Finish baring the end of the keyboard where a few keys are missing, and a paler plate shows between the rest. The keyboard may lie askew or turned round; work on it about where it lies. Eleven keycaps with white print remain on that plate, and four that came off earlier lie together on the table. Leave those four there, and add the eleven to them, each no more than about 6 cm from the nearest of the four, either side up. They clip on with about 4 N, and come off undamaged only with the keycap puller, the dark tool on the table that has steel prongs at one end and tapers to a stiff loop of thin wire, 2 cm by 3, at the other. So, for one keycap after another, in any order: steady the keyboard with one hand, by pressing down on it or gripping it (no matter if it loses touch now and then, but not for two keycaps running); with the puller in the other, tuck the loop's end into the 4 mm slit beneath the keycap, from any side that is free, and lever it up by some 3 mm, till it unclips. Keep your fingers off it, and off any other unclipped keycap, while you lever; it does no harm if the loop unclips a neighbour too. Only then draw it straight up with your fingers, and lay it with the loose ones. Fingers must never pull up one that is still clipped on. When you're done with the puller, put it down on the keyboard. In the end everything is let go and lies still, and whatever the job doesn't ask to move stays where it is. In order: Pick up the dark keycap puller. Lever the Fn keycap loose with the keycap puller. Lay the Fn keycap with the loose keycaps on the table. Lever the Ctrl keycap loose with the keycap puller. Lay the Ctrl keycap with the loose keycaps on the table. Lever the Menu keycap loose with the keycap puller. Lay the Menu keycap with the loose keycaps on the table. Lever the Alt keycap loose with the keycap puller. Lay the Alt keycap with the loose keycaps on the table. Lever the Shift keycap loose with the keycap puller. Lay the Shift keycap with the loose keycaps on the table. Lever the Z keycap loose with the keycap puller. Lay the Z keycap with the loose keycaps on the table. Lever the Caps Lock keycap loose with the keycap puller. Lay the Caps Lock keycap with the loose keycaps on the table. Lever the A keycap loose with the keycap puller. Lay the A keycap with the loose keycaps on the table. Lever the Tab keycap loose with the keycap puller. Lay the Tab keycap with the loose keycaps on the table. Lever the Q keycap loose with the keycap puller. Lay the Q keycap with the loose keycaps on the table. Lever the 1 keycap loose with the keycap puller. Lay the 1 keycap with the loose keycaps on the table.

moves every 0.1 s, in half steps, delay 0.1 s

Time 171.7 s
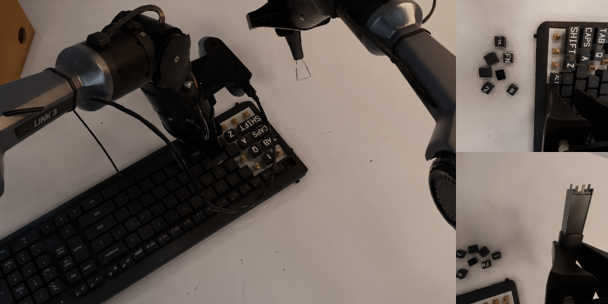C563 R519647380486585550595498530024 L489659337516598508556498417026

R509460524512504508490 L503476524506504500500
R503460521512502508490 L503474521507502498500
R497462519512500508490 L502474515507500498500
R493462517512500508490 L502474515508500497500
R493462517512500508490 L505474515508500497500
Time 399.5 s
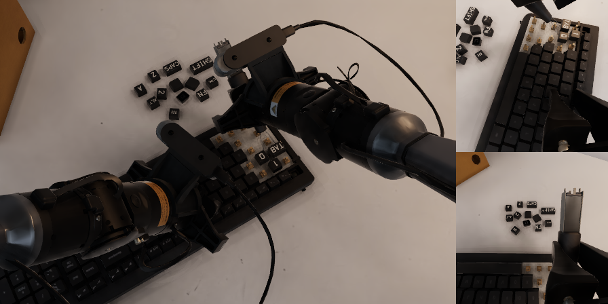C563 R502651352462569561585501552024 L491659316538583540573500431026

R503502497 L494514492496502505500
R503502497 L494512492496502505500
L491512492496502505500
L491514492496502505500
L491514492496500505500
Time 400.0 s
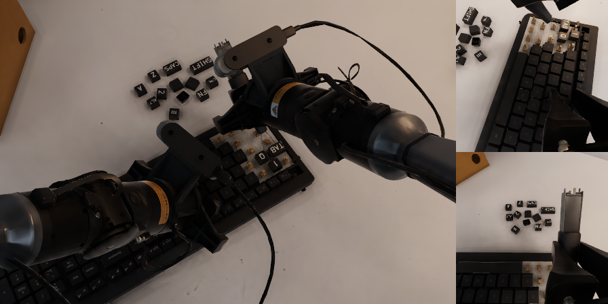C563 R502651352462570561585501552024 L491659316539583540572500431026

L491512492496500505500
L491512492496500505500
L491512492498500506500
R504502501493504505490 L491512492498500506500
R506502502492500509490 L491512492496500505500
R510504504488502511490 L491512492496500505500
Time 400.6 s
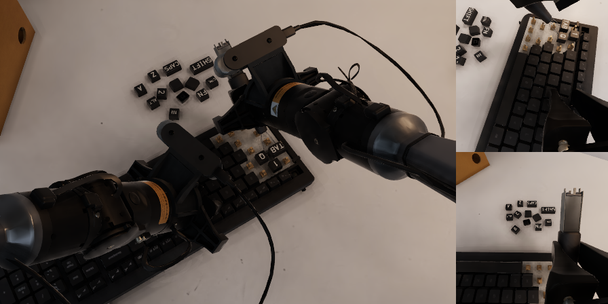C563 R502651352462570561585501552024 L491659316539583540572500431026

R510502506488498516490 L491512492496500505500
R512500508486498525490 L491512492496500505500
R513500509484498531490 L490512494498500506500
R514500512481498534490 L490512494498500506500
R514502512480500535490 L490512494496500505500
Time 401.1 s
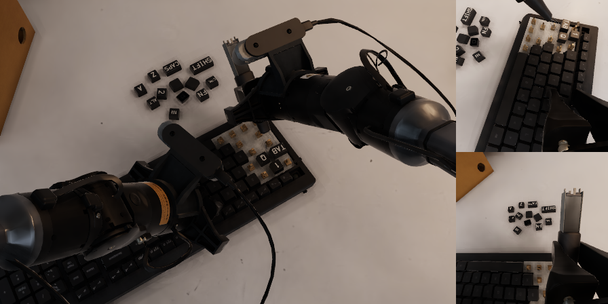C563 R504651352452570554584517552024 L492659316539583540572500430026

R509502511484502524490 L488512495496500505500
R505502510492502512490 L488512495498500506500
R498502506505502494490 L487512497498498506500
R493502502512502481490 L487512497496498505500
R493502505519504472490 L490512496496498505500
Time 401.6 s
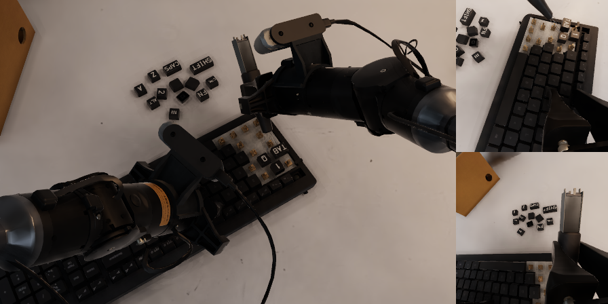C563 R506651353445568549581529551024 L492659315539583540572499430026

R492502503522506466490 L490510496
R490500505523506467490 L490510496498500506500
R490500505524506470490 L490510496
R493500508520502483490 L490510496
R499500510514504491490 L490510496
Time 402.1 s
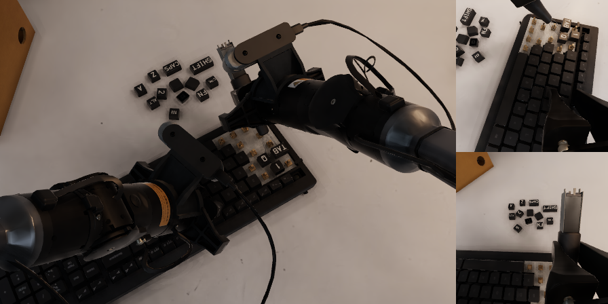C563 R503651351458570557584506554024 L492659315539583540572499430026

R501502511508504497490 L490510496
R504502511506506500490 L490510496
R505502512504504498490 L490510496
R505502512504504498490 L490510496
R504502511 L490510496
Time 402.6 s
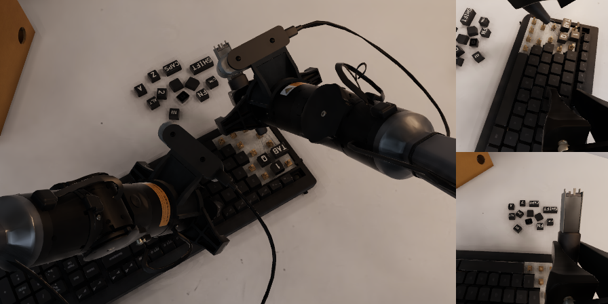C563 R502651351459569559584503554024 L492659315539583540572499430026

R503502508 L490510496
R502502507 L490510496
R502504504 L490510496
L490510496
L490510496
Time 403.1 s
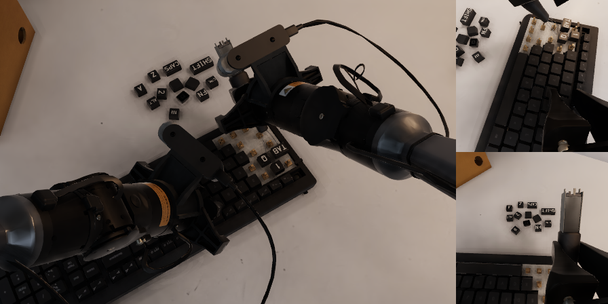C563 R503651352460569561584501554024 L492659315539583540572499430026

L490510496
L490510496
L490510496
L490510496
R498498499 L490510496
R498492499 L490510496
R498486499 L490510496
R497480500 L490510496
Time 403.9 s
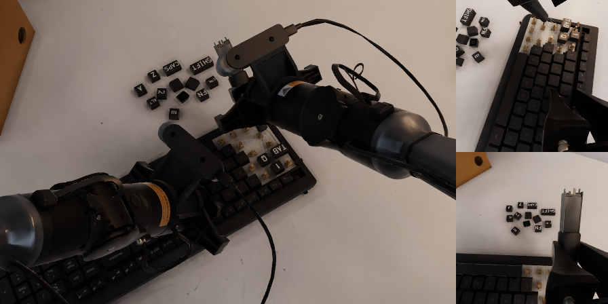C563 R502651353460568561584501554024 L492659315539583540572499430026

R497470500496500499490 L490510496
R496462502 L490510496
R505454512497506497490 L494502500
R516448522498510496490 L497494503
R540450533501516498490 L499486507
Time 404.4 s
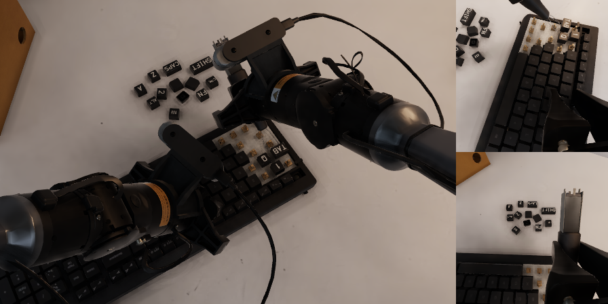C563 R502650353463572558585501553024 L492659315539583540572500430026

R564458543503520500490 L502476510
R566464540504518501490 L503472508
R571462541506518502490 L521466521495504506500
R573460541506518502490 L539460534492512509500
R565462536506516502490 L545454540493514508500
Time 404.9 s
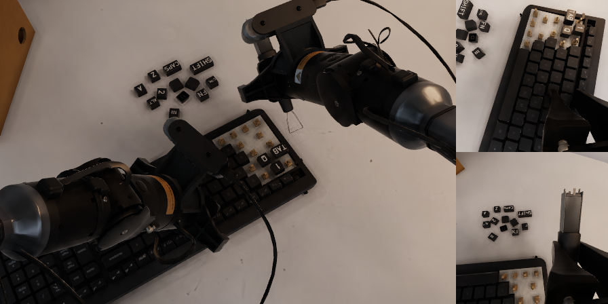C563 R514648360471573561591500542024 L491659316533588534570501429026

R569460534505516504490 L553454546493514508500
R573460535505518504490 L556458549492514509500
R567462530505516504490 L553462546493514508500
R570462530507516504490 L553464546493516508500
R568464525506516502490 L553466546493514508500
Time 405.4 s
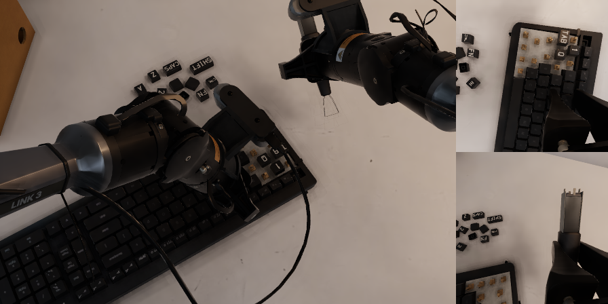C563 R528648366479574564595500532024 L500658322525594522562502422026

R567464524506516502490 L551466545495514506500
R544466517507512504490 L538466533497508500500
R536466513506508502490 L532466528498508499500
R533466511506508502490 L532468528500508497500
R535468512506508502490 L533468529501508498500
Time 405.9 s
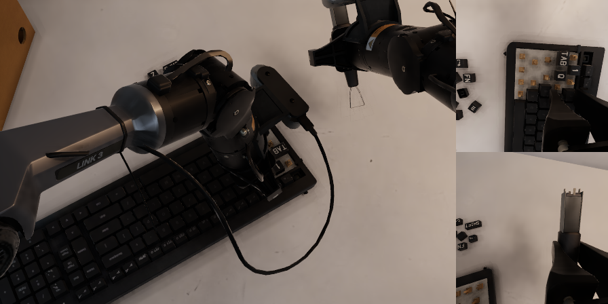C563 R538647369484573566597500524024 L506659327518598513555501417026

R533468511505508504490 L530468526503506497500
R527468508505506504490 L527466524502504494500
R522468509506506502490 L526466522502504494500
R520470507506506502490 L526464522504504495500
R519470506506506502490 L527464521502504494500
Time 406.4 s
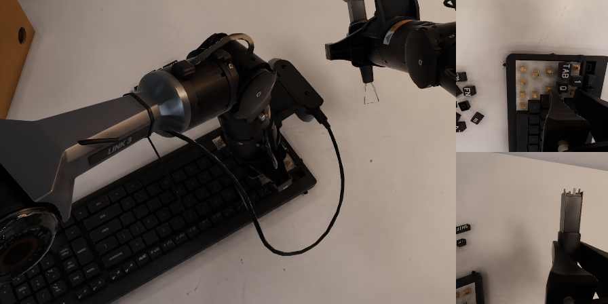C563 R544647371487573567598500520024 L509660329514599509552500415026

R520470507506504502490 L525466520502504494500
R516470506506504502490 L522466517504504493500
R512470505506502502490 L519466514505502491500
R505470504506502502490 L518466513506502490500
R503470503506502502490 L518466513506502490500
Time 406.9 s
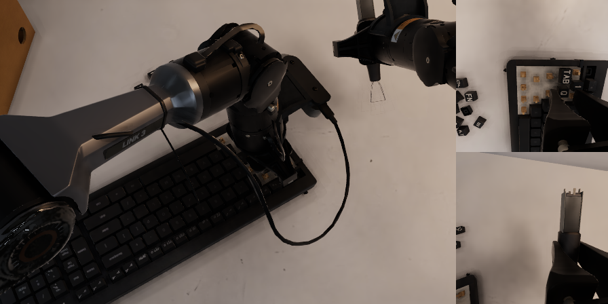C563 R546647371488573567598500518024 L510660331512599506551500414026

R503470503506502502490 L518466513506502490500
R503470503506500502490 L518466513506500490500
R503472503 L515470510505500491500
R502478501 L511476509505500494500
R499488502 L506480508504500495500
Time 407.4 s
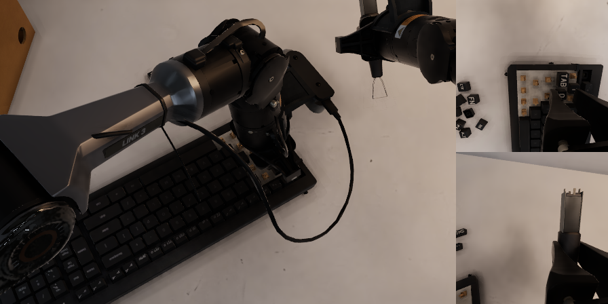C563 R547645372488572568598500518024 L511658331514599507550499414026

R499494502 L503484505
L500488503
L499494502
hold
hold
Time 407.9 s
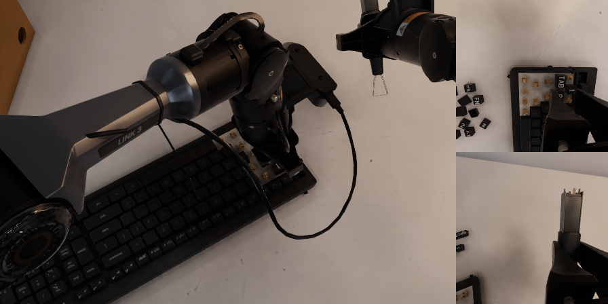C563 R547644372487572569598501517024 L512656332516598509550500413026

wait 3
L515510508501500498500
L526514515
L529518515
L519526506
L508532497
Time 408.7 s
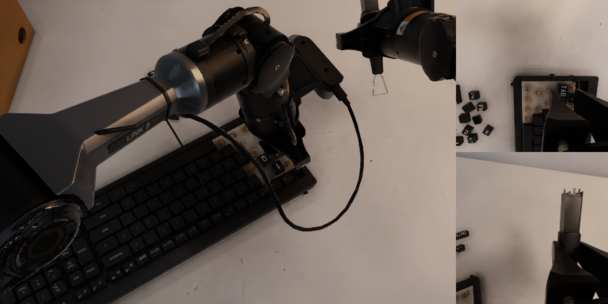C563 R547643372487572569598501518024 L515656335518598511550500414026

L505528494496502505500
L505524494
L505520494
L505516494
L505514494
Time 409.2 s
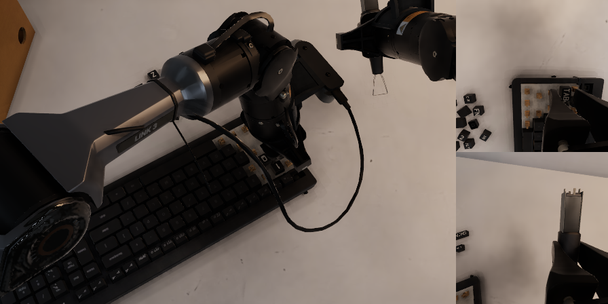C563 R547643372487572569598501518024 L515658335517598510550500414026

L504512493
L504510493499500502495
L501506496499500502495
L500504497500500500495
L498504499500498500495
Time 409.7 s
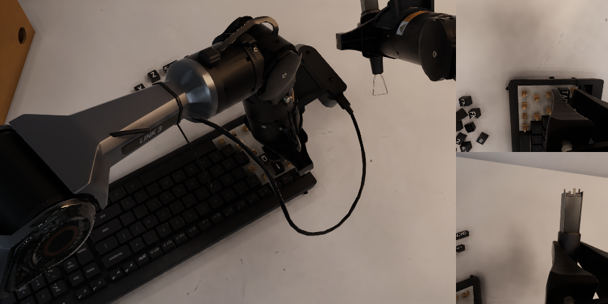C563 R547643372487572569598501518024 L516660334516598509549500413022

L500502500500498500495
L500502500500500500495
L500502500500500500495
L500502500500500500495
L499502502500500500495
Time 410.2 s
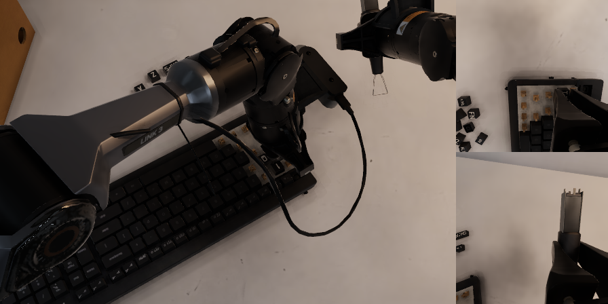C563 R547643372487572569598501518024 L516660334516598509550500413014

L499502502500500500495
L499502502500500500495
L500496503501500498508
L500490503
L502488504
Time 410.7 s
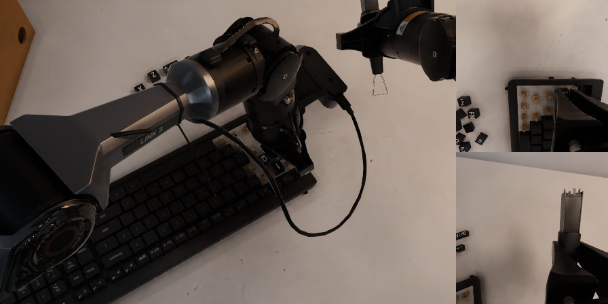C563 R547643372487572569598501518024 L516660334516598509550500413014

L503484505
L503484505503500497500
L503482505
L503482505
L503480505
L503478505
L503476505
L503474505
L503474505
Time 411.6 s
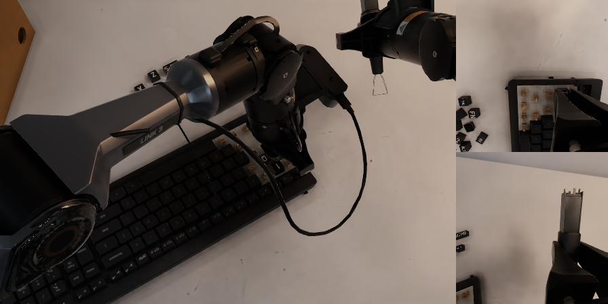C563 R547643372487572569598501518024 L516659334516598509550500413014

L503474505
L503476505504500495500
L503476505504500495500
L503478505
L503478505
L503480505
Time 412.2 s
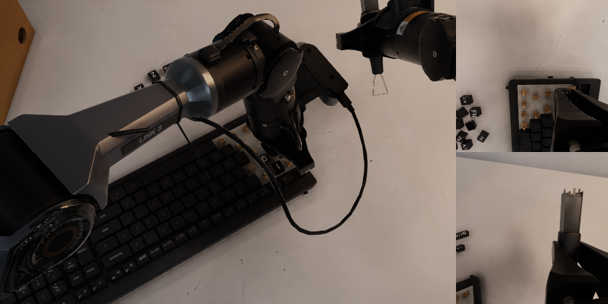C563 R547643372487572569598501518024 L516658334516598509550500413014

L503486505
L503490505
L502498504
hold
hold
